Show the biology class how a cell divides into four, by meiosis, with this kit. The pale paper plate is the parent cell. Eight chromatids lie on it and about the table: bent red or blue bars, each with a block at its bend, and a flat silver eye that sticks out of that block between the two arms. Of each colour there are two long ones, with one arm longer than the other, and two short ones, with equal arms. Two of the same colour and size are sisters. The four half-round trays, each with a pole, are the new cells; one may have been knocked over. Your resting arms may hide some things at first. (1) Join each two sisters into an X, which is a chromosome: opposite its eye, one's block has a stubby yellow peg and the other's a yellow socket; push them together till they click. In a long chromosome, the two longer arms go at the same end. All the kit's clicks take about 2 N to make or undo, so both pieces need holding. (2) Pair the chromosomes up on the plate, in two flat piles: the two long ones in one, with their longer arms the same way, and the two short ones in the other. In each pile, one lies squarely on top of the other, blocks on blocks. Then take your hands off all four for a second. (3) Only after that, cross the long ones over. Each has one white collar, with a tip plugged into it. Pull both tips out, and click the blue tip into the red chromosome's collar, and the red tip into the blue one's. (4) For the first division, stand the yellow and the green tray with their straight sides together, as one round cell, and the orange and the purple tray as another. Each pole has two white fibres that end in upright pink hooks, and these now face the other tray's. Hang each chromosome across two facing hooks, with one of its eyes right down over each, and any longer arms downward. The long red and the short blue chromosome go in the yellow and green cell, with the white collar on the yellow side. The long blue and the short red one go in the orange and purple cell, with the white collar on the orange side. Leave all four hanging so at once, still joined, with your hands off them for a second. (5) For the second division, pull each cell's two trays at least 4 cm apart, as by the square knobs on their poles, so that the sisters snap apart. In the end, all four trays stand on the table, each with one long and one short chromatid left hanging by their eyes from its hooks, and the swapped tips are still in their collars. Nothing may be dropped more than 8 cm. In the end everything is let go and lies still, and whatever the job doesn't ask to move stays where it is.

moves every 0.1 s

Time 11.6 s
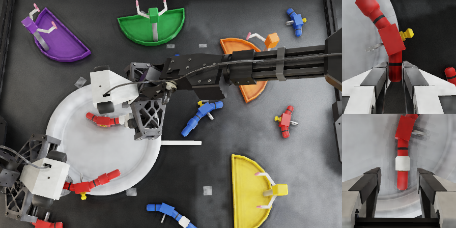C573 R475690304453588493483499599038 L451686266545589490480499402014

L507497467501496498490
L507498461501495498490
L507499457502493498490
L506499469502496499490
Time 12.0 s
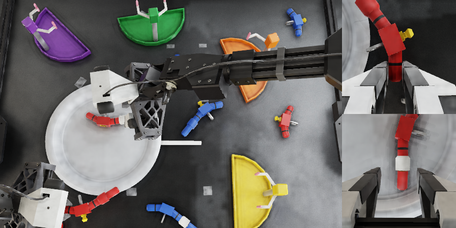C573 R475690304453588493483499599038 L451686254545589495490499401014

L506503469502496499490
L507507470501493499490
L505508467500495498490
L504511475500497498490
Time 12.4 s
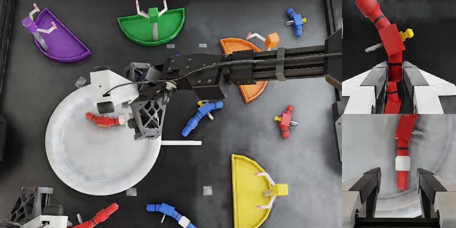C573 R475690304453588493483499599038 L451689245545589499498500400014

L505513483500497499490
L506513488500497499490
L505510489
L504508491
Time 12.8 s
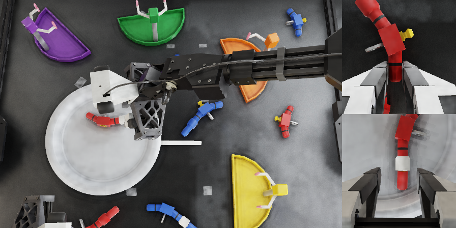C573 R475690304453588493483499599038 L451694243545589502503501400014

L504507492
L504507493
L503507493
L502506495
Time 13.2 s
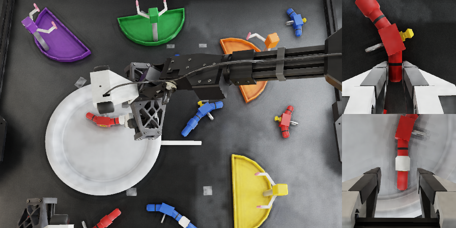C573 R475690304453588493483499599038 L452697242546589502503500400014

L502505496
L502504496
L501503496
L501502497
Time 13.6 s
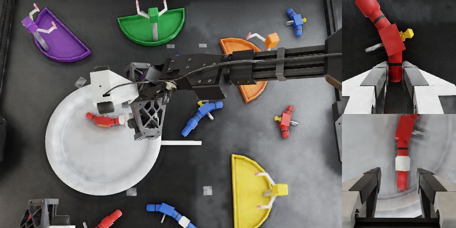C573 R475690304453588493483499599038 L452698242546589501503500400014

L501501497501501499514
L500500497501501499511
L500500497500501500509
L501500497
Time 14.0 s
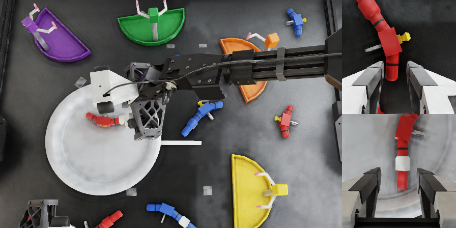C573 R475690304453588493483499599038 L452698241546589502503500400024

L501500497
L502500498
L501500498
L501498498
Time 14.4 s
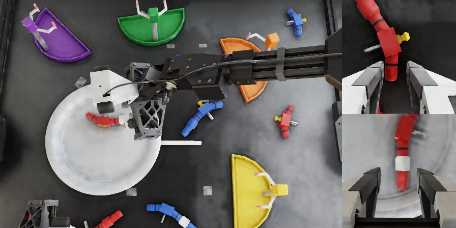C573 R475690304453588493483499599038 L452698241546589502503500400024

L501498498
hold
hold
hold
R500501500500500501500 L499493500
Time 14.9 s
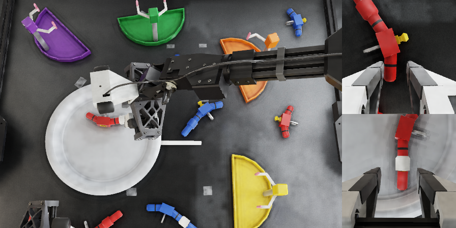C573 R475690304453588493483499599038 L452698241546589501502500400024

R499501501500501503500 L499486500
R500503501 L500487499
R502503500499500502500 L500486498
R502503500 L499486500
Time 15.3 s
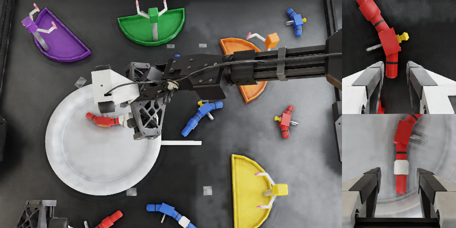C573 R474689305450586493483499599038 L452695241545589502502501400024

R503503500499501501500 L499485499
R503504500 L500487499
R502504499499500502500 L499489499499500494510
R501504499499500503500 L498489498499500490510
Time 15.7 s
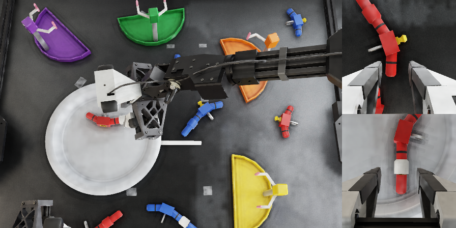C573 R474690305448585492484499599038 L452691241549587501503500400031

R500502501499501504500 L495494499499501487506
R500503502499501504500 L493499503500501487500
R500501502499501503500 L495500503501502491500
R500501502 L497500504502502496500
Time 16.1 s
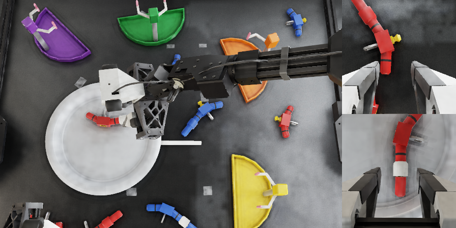C573 R474691305444583491484499599038 L450690239559581499502498400034

L499500505
R501502500 L499501506
R501502500 L499501505
R501502500 L498501505
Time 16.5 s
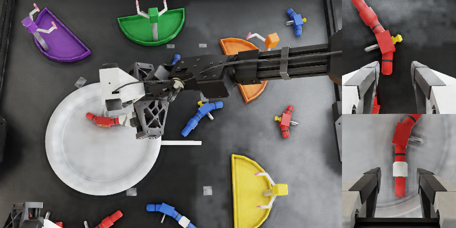C573 R474691305444582491485500599038 L450690240560580500501499400034

L499500504
L500499502
hold
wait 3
L499492501500501500500
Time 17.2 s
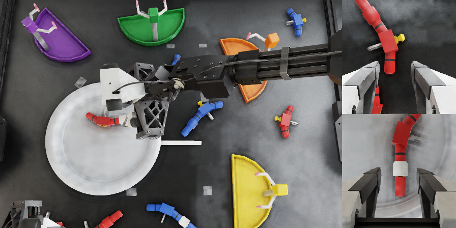C573 R474691305444582491485500599038 L450690240560580500502499400034

L498486503500502500500
L496489505500503500500
L495497507
L495502507500502501500
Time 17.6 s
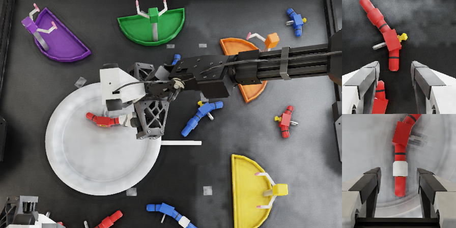C573 R474691305444582491485500599038 L448687242560580498499499400034

L497505505
L499506502
L500509502500502500500
L500510502
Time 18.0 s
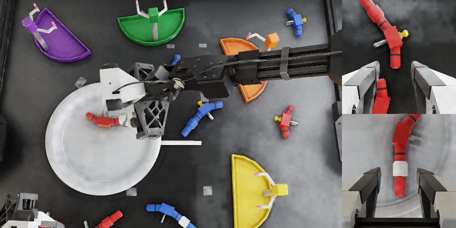C573 R474691305444582491485500599038 L448688243560580496497497400034

L500509502
L500506501
L500504502
L500505502
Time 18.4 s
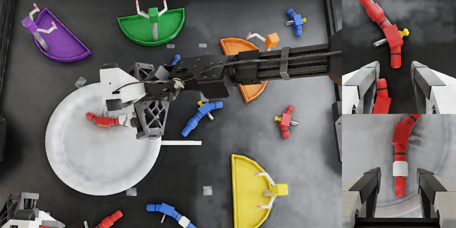C573 R474691305444582491485500599038 L448689243560580496496497400034

L500504502
L500504501
L501503501
L500502500
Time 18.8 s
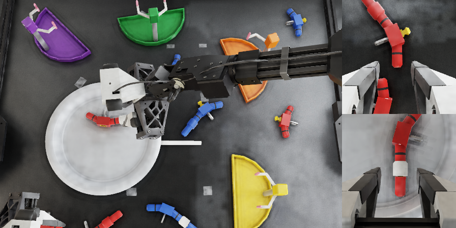C573 R474691305444582492485500599038 L447690243560580496496498400034

hold
hold
hold
L502503499500500503500
L504505498501500505500
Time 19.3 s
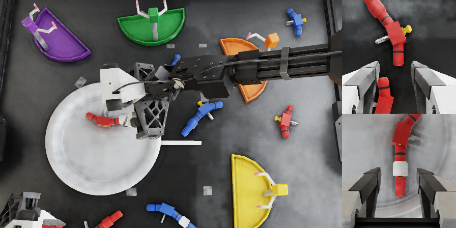C573 R474691305444582492485500599038 L447691244558582497496499400034

L506505497500499505500
L505502495499499503500
L505502496499500503500
L506502495499500504500
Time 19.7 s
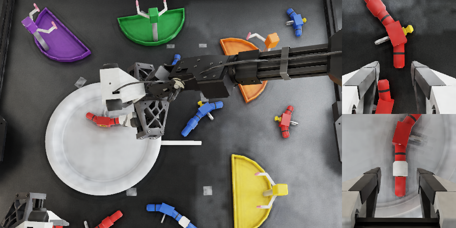C573 R474691305444582492485500599038 L449693243553585498496500400034

L507502495499499505500
L505501496499499503500
L503499496
L502498496
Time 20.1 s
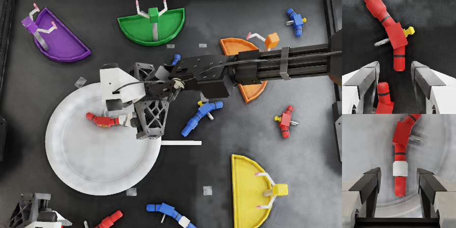C573 R474691305444582492485500599038 L450694244550587499498500400034

L502497495
L502498496
L502498496
L502498497
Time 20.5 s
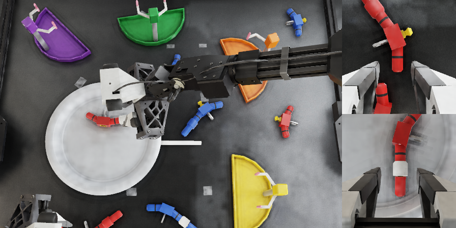C573 R474691305444582492485500599038 L450693243550586498498500400034

L501498497
hold
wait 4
R498507501501500495500 L501507500
R496512501502500492500 L502513500
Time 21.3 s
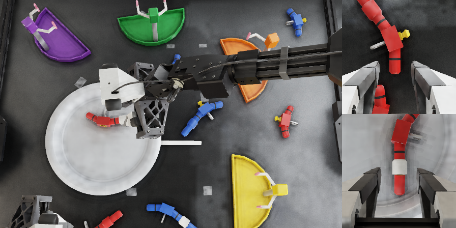C573 R474692306447584492485500599038 L451694242551586498497499400034

R494513501502500492500 L501514501
R495514498501499496500 L501513503
R495512497 L500512504
R495512496 L500512505
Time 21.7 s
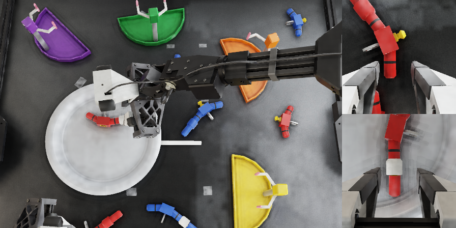C573 R474695307451587493486499599038 L451698241551586496496498400034

R494511496 L499511506
R495511496 L499511506
R495508496 L499509506
R495506496 L499508506
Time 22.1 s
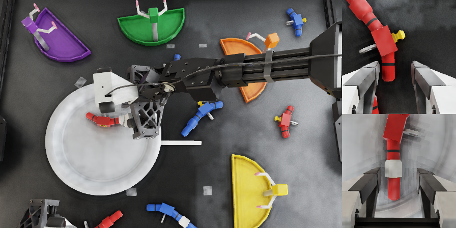C573 R473698307451587493486499599038 L452700240551586496496498400034

R495507495 L498508507
R496506496501499500494 L498506507501498501494
R495503495501499500494 L498505506501498501494
R496503495 L498504507
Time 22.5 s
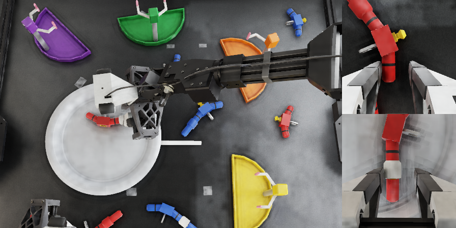C573 R473699307451587494486499599033 L452701241551586497496498400029

R496503496 L498503506
R497502495 L498503506
R496502495 L498503507
R497501496499500500491 L498503506501499500491
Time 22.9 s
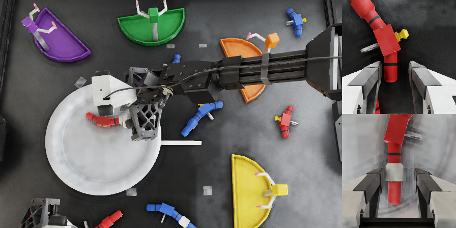C573 R472699306451587494485498599031 L452701241551586497497498400027

R498501497500500500491 L498502504501500500491
R500501500500500500495 L499501503501500500494
hold
hold
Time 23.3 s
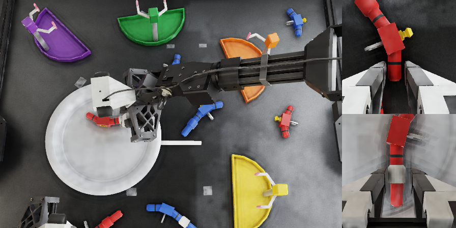C573 R472699306451587494485499599024 L451702242551586498498499400020

hold
R500500500500500500475 L500500499500500500481
R500500500500500500475 L500500499500500500481
R500500500500500500482 L500500500500500500487
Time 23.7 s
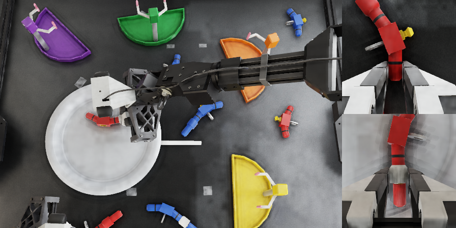C573 R472699306451587494485499599018 L451702242551586498498499400014

R500500500500500500482 L500500498500500500487
R500500501500500500482 L500500499500500500487
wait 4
R500492500 L500491499
R501484500 L500482499
R501475497495499501490 L502472499504501500490
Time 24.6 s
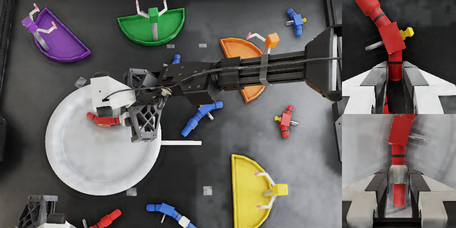C573 R473699305452588493484500599018 L451700244549587501497503400014

R502467495490500501490 L504466497508502501490
R503464489485500503490 L506465498513502502490
R506465488482501503490 L508465498516502502490
R508469486480501503490 L511465500517503502490
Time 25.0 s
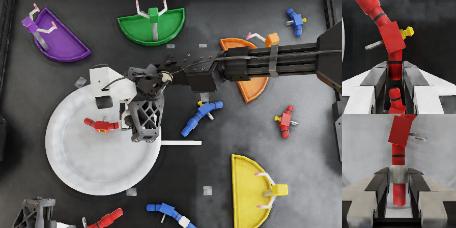C573 R474690299451584477483517597018 L453690245547587516492522403014

R512475483479501502490 L513466501518503502490
R513478481478500501490 L515468502518503502490
R513478480478500501490 L515470503519503503490
R513479480478500501490 L515470503519504502490
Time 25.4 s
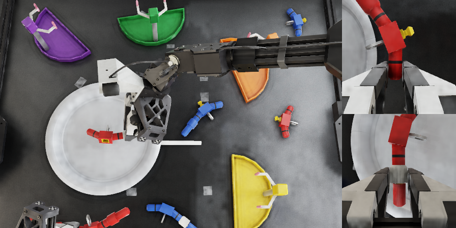C573 R477684292451575456482541590018 L457680247544583535486545412014

R514480480478500501490 L516469504520504502490
R514480479479500501490 L516469504520504502490
R514479479478500502490 L517468504520504501490
R514480479478500502490 L517468504520504501490
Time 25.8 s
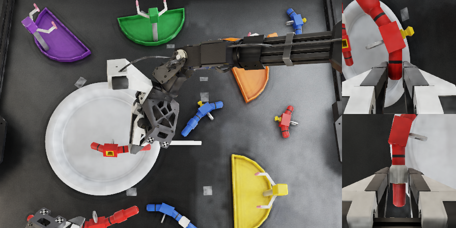C573 R481680284451561438481561577018 L462671250542573554479565427014

R514480480478500501490 L517467503519504501490
R514479479478500502490 L517467503519504501490
R514479479478499502490 L518466504520504500490
R514479479478499502490 L518467504520504500490
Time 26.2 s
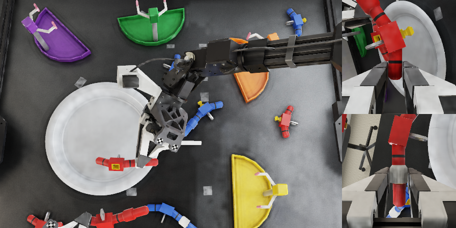C573 R485674276451544425480578559018 L466661252541559569471581448014

R514480479478499501490 L518466505519504500490
R514482478478499501490 L518466505519505500490
R514484477478499501490 L519466507520504500490
R515486475478498501490 L520466507520504500490
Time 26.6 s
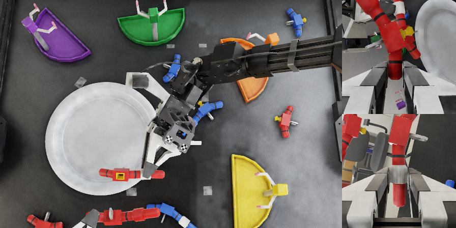C573 R488668269450523416478590538018 L471652253544542580464589473014

R515489475479498500490 L519468509518503499490
R512494481485498500490 L515475507512502498490
R510494485487499500490 L515482506510502497490
R510495487487499500490 L515486506510502498490
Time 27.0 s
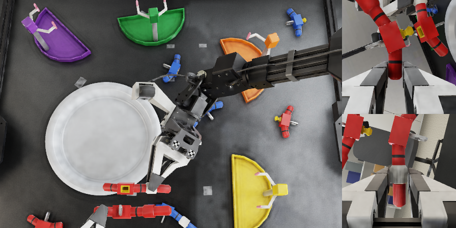C573 R491664263451507413477595521018 L476647255546528584461591491014

R510496487488499500490 L515487506509502498490
R510497488490499499490 L513488506507501498490
R509498491491499499490 L510491504505501497490
R508498492492499500490 L507495503503501496490
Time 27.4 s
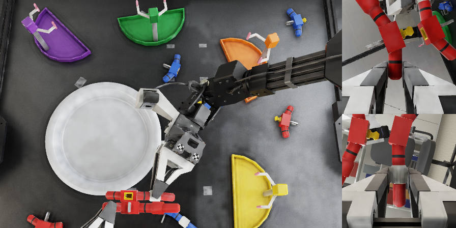C573 R492662260451498413477597511018 L479646256547521586459591500014

R507498492492499500490 L505499502502501496490
R508499491492499500490 L504500502501500497490
R507499493494499500490 L503500502501500497490
R507501495496499499490 L503497503500500497490
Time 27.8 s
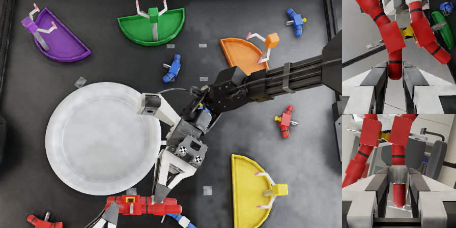C573 R493661258452492413476597505018 L479648256547519586459591502014

R506502498 L502494503499500496490
R505502499 L502493503499500496490
R505502499 L502494503499500496490
R505502499 L502493503499500496490
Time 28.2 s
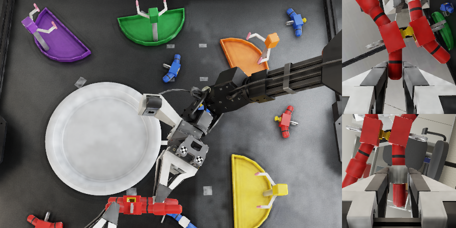C573 R494661257452492413477597504018 L479648256547519586460592502014

R504502499 L502494503
R502501500 L501495501
L500495500
L500495500
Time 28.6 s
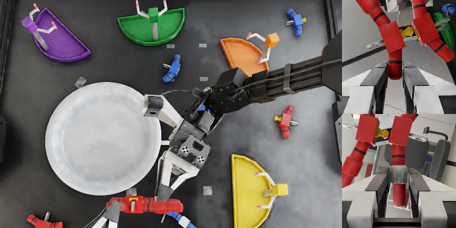C573 R495661257452491413477597503018 L480648257548518586462592502014

L500497500
hold
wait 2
L498499503501499499490
L497498506
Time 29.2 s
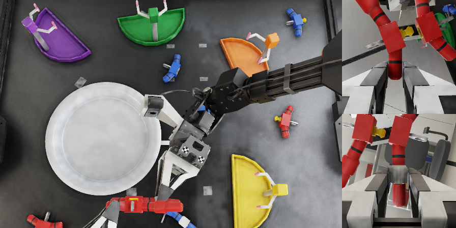C573 R495661257452491413477597503018 L480647257548518586463593501014

L496497508501498498490
L496498507501498498490
L497501504
L499504502
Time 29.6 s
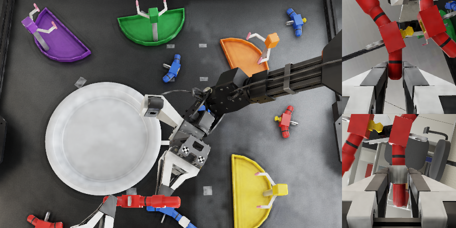C573 R495661257452491413477597503018 L479646259547517587465594501014

L500505501
L500506501
L500507500
L500506501
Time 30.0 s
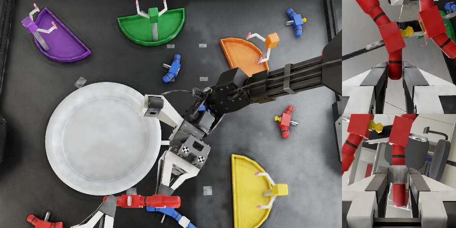C573 R495661257452491413477597503018 L479647259547517587466594501014

L500506500
L500506500
L499506500
L500506501
L500505500
L500503500
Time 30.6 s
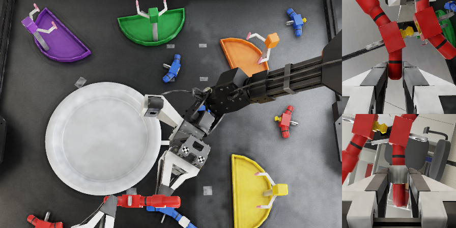C573 R495661257452491413477597503018 L479648259547516587465594502014

hold
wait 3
L500502500
L500505499
L500505500
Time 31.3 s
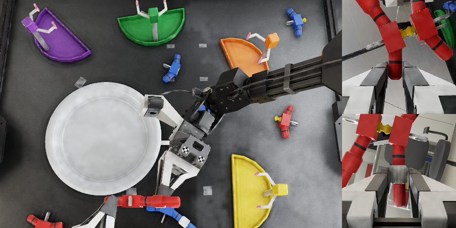C573 R495661257452491413477597503018 L479649259547516587464593502014

L500505500
L499504499
L500505500
L500505499
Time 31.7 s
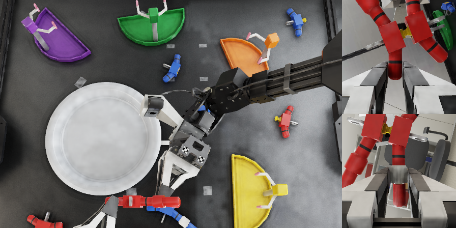C573 R495661257452491413477597503018 L479650259547516587464593502014

L500505499
L499505500
L499506500
L500508500
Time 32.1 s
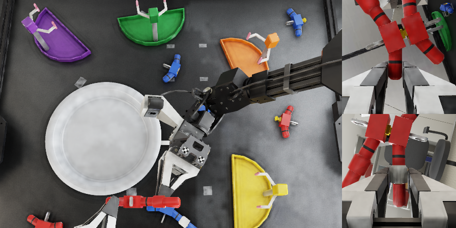C573 R495662257452491413477597503019 L479652259547516587465594501014

L499510499
L499507500
L499503500
L499502500
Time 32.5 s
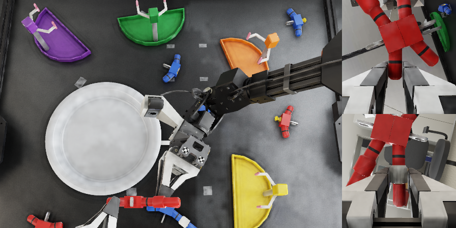C573 R495662257452491413478597503019 L479653259547516587465594501014

L499502500
L499502499
L499502500
L499502499
L500502500
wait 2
R500499499500500501514 L499499500
R500500499500500501510 L499497500
R500499500500500501507 L500497500
L500496499
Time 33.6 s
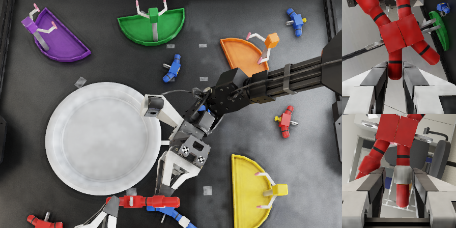C573 R495661257452491413477597502028 L478654259546517587464593502014

R502502503 L500496499
R504501506 L501495499
R508504515 L500496499
R512505522 L500496499
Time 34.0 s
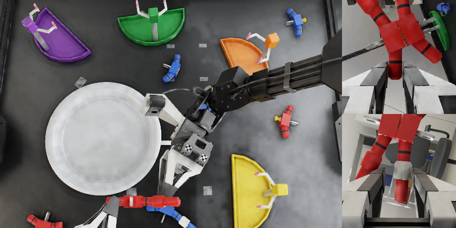C573 R496662259453490412476597502028 L478654259546516587463593502014

R513506528501502497500 L502492505498505504490
R513504528501504496500 L504489511496511510490
R517499526503509492500 L505486516493515513490
R521495525505513488500 L506486520493515513490
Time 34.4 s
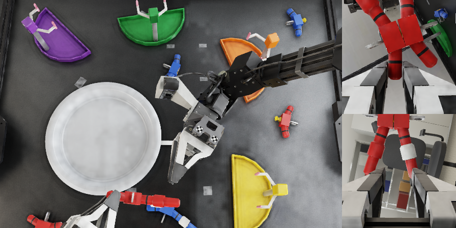C573 R501662267447495415482598505028 L479652262554527580451587505014

R523496525505515485500 L506489521493515513490
R524498526505516484500 L505491522493515513490
R525501526505517484500 L505494522493515513490
R525503526505517484500 L505496522493514514490
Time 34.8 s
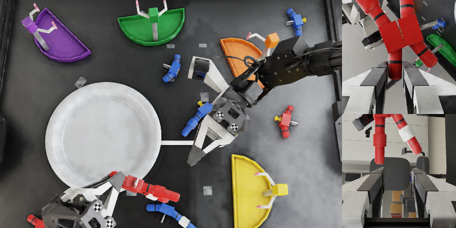C573 R509660275433511427501599513028 L481650269562542566437577510014

R525504525506517484500 L505498521493514514490
R526506525506516483500 L505499521493514514490
R527509525506516483500 L504501521492514514490
R527511527505517483500 L504503520492515514490
